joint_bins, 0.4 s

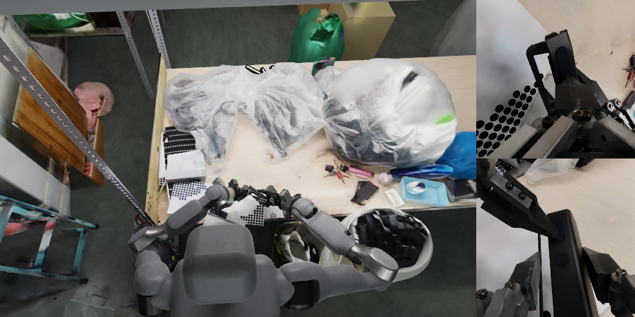R joints -45 22 -13 108 51 -17 -14, 480 -151 79, 52 62 -58, 77 -64 0, 42. L joints 23 -69 28 -102 -131 -1 -60, 484 -135 100, 37 -59 -71, 38 -60 70, 0. Camera -85 -31 1395, 51 -2 -86, -3 -100 0

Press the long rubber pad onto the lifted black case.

128 128 128 128 128 128 128 92 129 129 128 130 128 129 131 0
